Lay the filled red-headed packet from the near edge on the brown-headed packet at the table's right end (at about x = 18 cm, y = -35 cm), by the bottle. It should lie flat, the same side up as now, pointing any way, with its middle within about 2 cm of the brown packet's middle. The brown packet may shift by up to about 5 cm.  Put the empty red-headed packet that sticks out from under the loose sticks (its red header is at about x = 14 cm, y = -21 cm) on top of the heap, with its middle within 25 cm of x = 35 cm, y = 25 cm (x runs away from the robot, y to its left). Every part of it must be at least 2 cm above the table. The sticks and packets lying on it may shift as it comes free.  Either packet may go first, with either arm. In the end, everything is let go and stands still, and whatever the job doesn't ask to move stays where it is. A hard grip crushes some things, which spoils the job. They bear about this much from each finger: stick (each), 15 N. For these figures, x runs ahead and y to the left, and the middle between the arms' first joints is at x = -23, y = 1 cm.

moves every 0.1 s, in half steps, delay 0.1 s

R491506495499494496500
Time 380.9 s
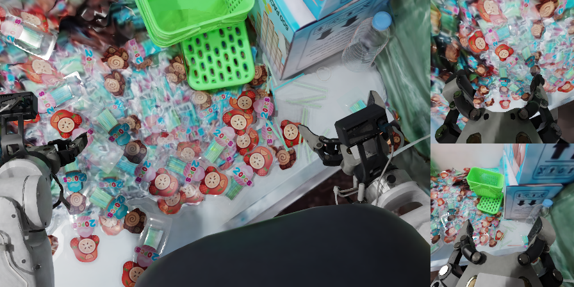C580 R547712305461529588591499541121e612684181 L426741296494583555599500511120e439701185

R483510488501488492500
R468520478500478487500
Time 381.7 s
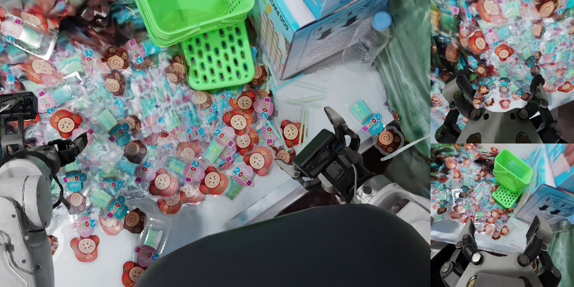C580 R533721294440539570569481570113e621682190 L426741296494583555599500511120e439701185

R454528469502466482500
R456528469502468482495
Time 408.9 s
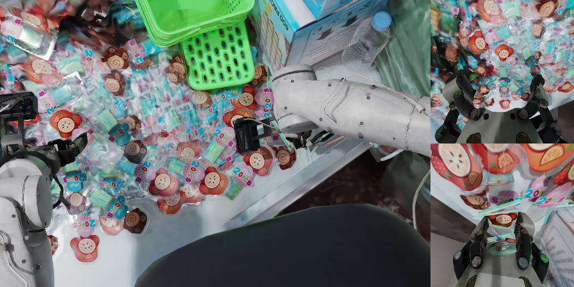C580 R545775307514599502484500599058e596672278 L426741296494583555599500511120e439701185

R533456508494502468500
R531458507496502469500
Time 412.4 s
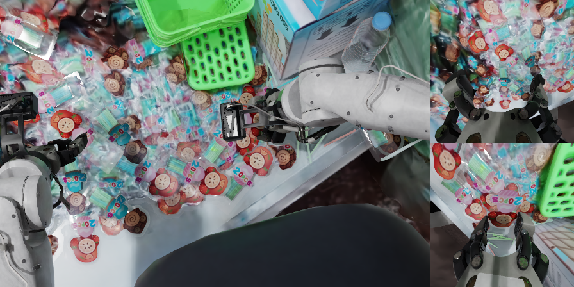C580 R521766309466594505492491599058e602663279 L426741296494583555599500511120e439701185

R424476511510506484500
R423478513508506484500e423518515
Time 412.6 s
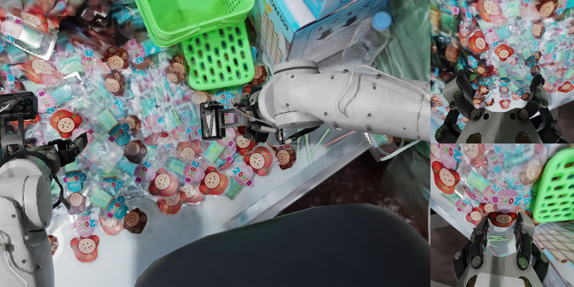C580 R514764309472596509494489599058e596664282 L426741296494583555599500511120e439701185

R425480514508508484500e418520509
R425486509509508486500
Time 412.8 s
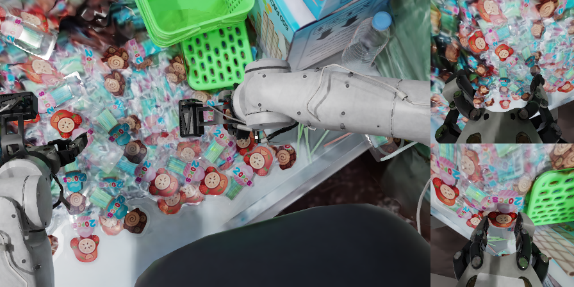C580 R507762311480597513496486599058e587665283 L426741296494583555599500511120e439701185

R427488508507506486500
R426494510507506487500
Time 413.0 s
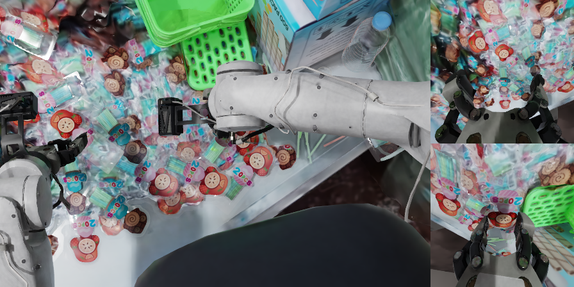C580 R500761312486598517497483598058e578667284 L426741296494583555599500511120e439701185

R427496514507506492500
R445500510504504495500
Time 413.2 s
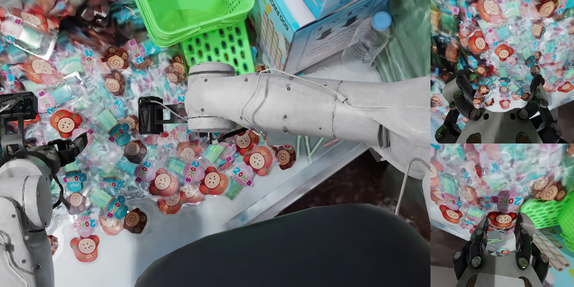C580 R493761313490598519499480598058e569667284 L426741296494583555599500511120e439701185

R457508506
R464514504
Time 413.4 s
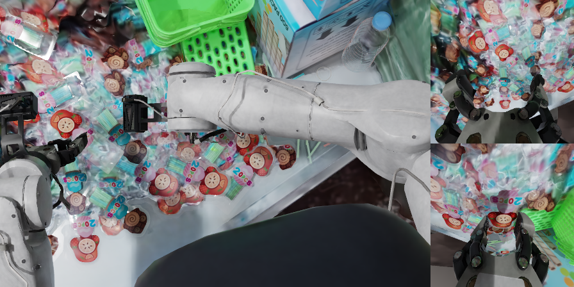C580 R487761315492597521499479598057e562667282 L426741296494583555599500511120e439701185

R465514502
R473510503
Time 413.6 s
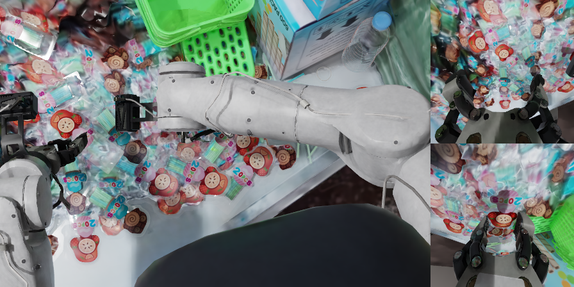C580 R484762315492597521499479598057e557668281 L426741296494583555599500511120e439701185

R478508503
R487506502
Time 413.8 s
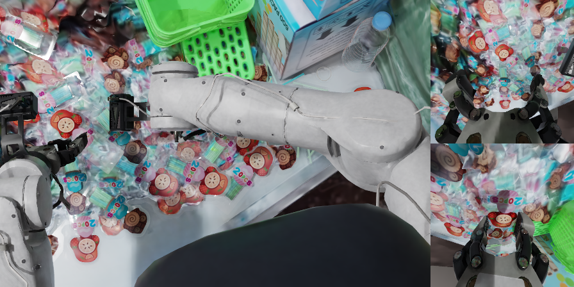C580 R481763316492597521500479598057e554668280 L426741296494583555599500511120e439701185

R489506500
R489508500
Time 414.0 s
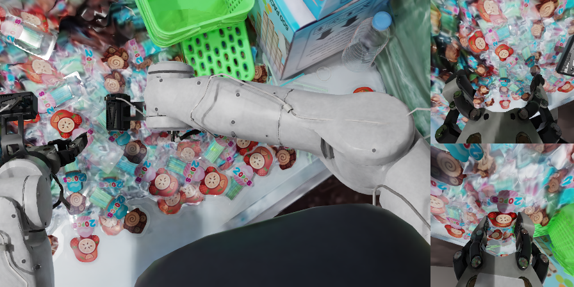C580 R480763316492597521500479598057e552669279 L426741296494583555599500511120e439701185

R485508499
R485508499
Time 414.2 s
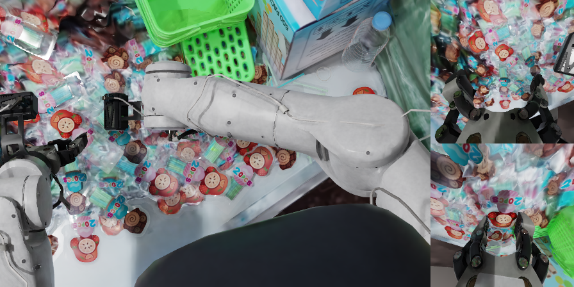C580 R479764316492597521500479598057e550669278 L426741296494583555599500511120e439701185

R487506500
R494504500
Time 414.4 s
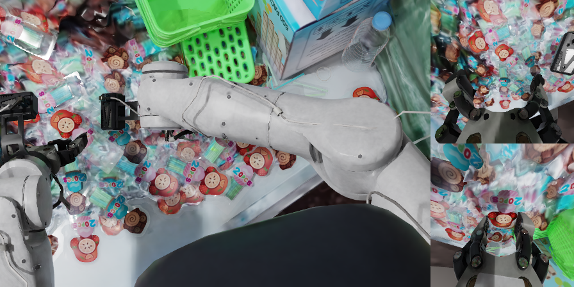C580 R477764316492597521500479598057e548669277 L426741296494583555599500511120e439701185

R498504499
R501504498
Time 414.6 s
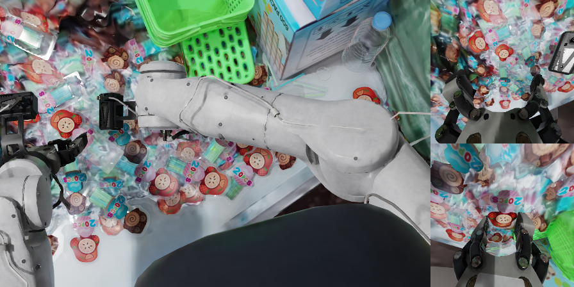C580 R477764316492597521500479598057e547669277 L426741296494583555599500511120e439701185

R501504498
hold
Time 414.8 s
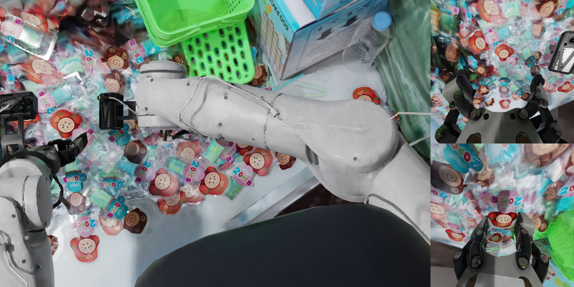C580 R477765316492597521500479598057e547669277 L426741296494583555599500511120e439701185

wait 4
R500504500501500498490
R500510500
R499510497
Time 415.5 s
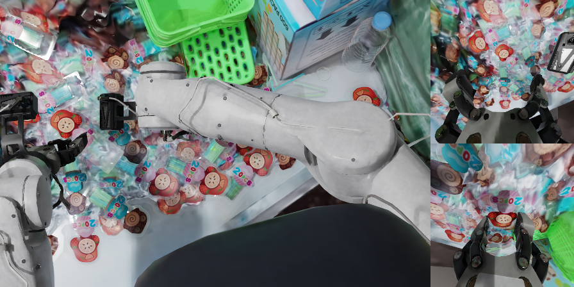C580 R477765316492597521500479598057e547669276 L426741296494583555599500511120e439701185

R501510498
R501508498
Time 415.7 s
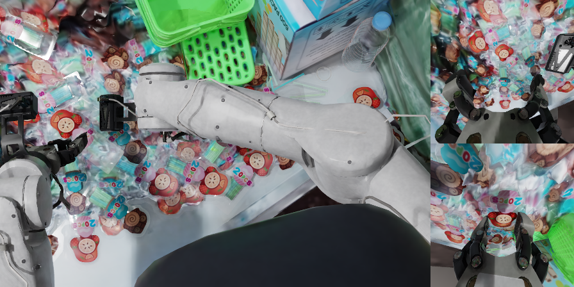C580 R476766316493597521500479598057e546670276 L426741296494583555599500511120e439701185

R503508499
R502508501
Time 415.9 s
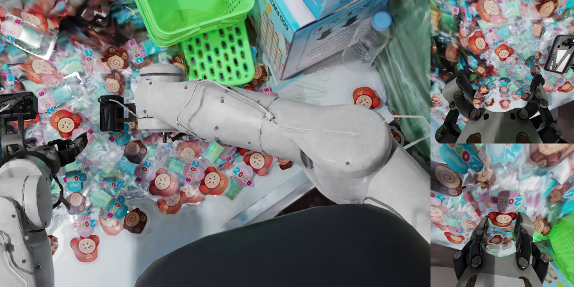C580 R476767316492597521500479598057e546670276 L426741296494583555599500511120e439701185

R502508501
R500500500
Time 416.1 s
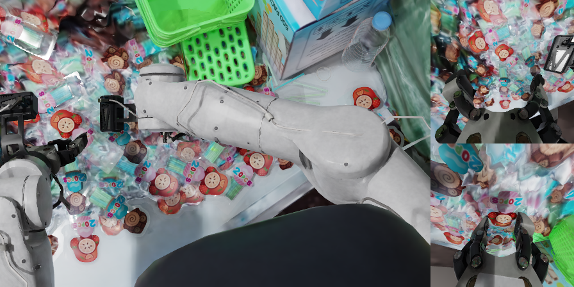C580 R476767316493598521499479598057e545670275 L426741296494583555599500511120e439701185

hold
hold
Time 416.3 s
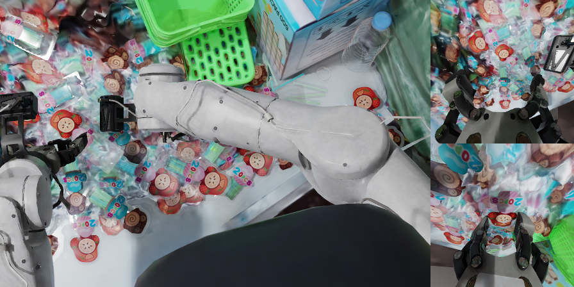C580 R476767316493598521499479598057e545670275 L426741296494583555599500511120e439701185

R503498499
R503496499
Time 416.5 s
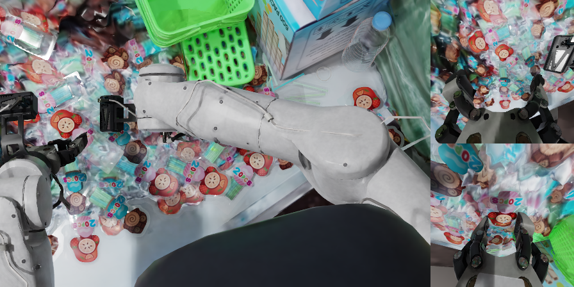C580 R476767316493598521499479598057e545670275 L426741296494583555599500511120e439701185

R502496501
R501496503500500500514
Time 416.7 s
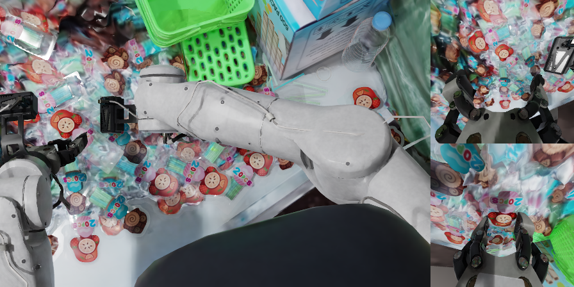C580 R477767316493598521499479598057e546670276 L426741296494583555599500511120e439701185

R501496503500500500510
R501496503500500500514
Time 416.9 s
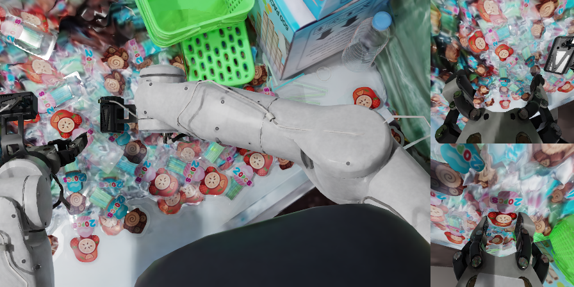C580 R477767316493598521499479598063e546670276 L426741296494583555599500511120e439701185

R501494503500500500508
R501496503500500500505
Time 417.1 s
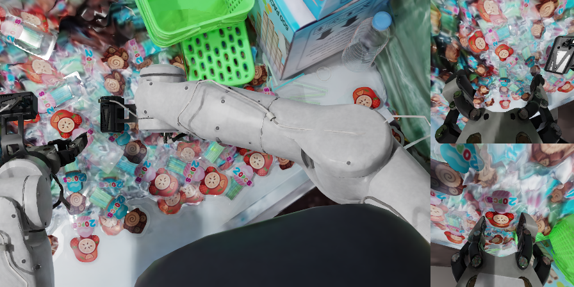C580 R477767316493598521499479598070e546670276 L426741296494583555599500511120e439701185

hold
hold
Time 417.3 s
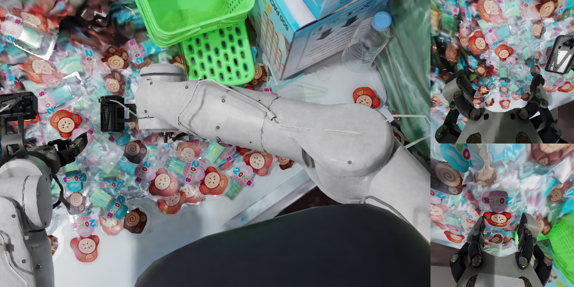C580 R477767316493598521499479598073e546670276 L426741296494583555599500511120e439701185

hold
hold
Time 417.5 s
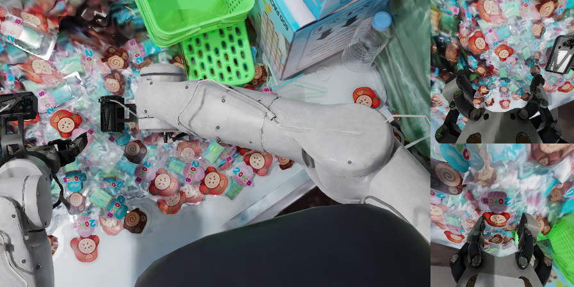C580 R477767316493598521499479598073e546670276 L426741296494583555599500511120e439701185

R500480500
R500462500
